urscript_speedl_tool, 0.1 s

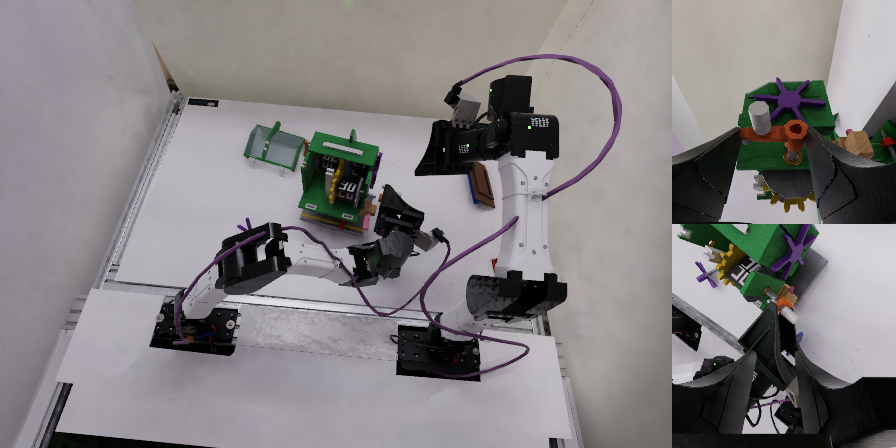R 202 595 448, -53 71 46, 85 42 32, 38. L 143 724 458, 27 2 96, -1 100 -2, 61. Camera 922, 2 88 47, 100 -2 0

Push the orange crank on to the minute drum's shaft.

speedl(in_tool([0.009, 0.010, 0.013, 0.00, 0.00, -0.05]), a=5) # right
rq_move(142) # right
speedl(in_tool([-0.021, 0.007, -0.003, -0.04, 0.07, 0.05]), a=5) # left
rq_move(195) # left
